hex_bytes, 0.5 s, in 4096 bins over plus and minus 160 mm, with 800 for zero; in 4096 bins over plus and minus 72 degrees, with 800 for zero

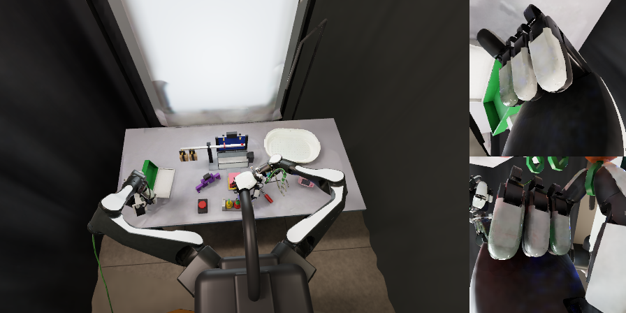R 69 1128 399, 2 64 -76, 100 -1 3, 3, tips 33 82 69, 37 56 73, 25 72 2, 41 69 -11, 56 66 -23. L -391 1134 395, 55 79 26, -82 57 2, 19, tips 29 -95 72, 31 -54 79, 11 -76 7, 25 -76 -5, 40 -76 -18. Camera 1219, 1 87 50, 100 -1 0

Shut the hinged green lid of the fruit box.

8098057F9801801803FFF80080080080080080080080080080080080080080080065CB7D5D46C9910B73FFB8068757D87F77917CD800800800800800800800800800
